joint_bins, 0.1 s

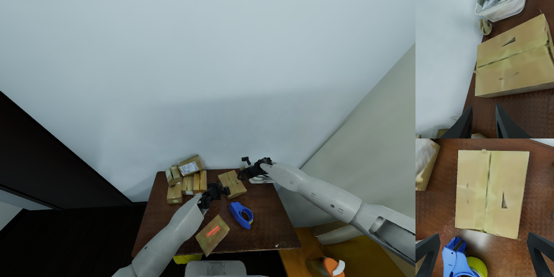R joints -35 -50 60 91 -81 -53 -9, 569 -182 206, 20 38 -90, 43 -86 -27, 89. L joints 3 25 -41 -97 -30 17 17, 516 -23 179, 66 -54 -52, -72 -27 -64, 22. Torso joints -100. Base. Camera 156 61 932, 74 0 -67, 0 -100 0

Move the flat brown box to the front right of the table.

128 128 128 128 128 128 128 252 128 128 128 128 128 128 128 65 128 132 128 128
